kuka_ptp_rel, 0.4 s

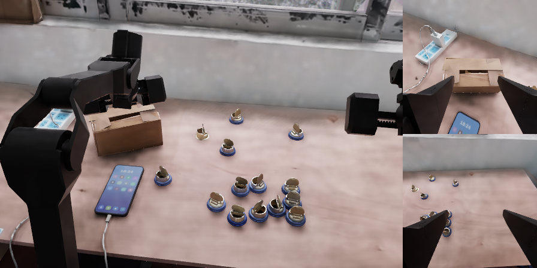R joints 0 69 75 -45 0 -1, 350 -230 279, 77 0 -64, 0 -100 1, 85. L joints 4 105 84 -20 -18 -16, 507 320 174, 69 36 -62, 46 -89 1, 67. Camera -197 -1 623, 79 14 -59, 18 -98 0

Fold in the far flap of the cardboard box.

L: PTP_REL {A1 -2.23, A2 -5.74, A3 -1.14, A4 -5.42, A5 -1.69, A6 -1.24}
L: GRIP(85.6)
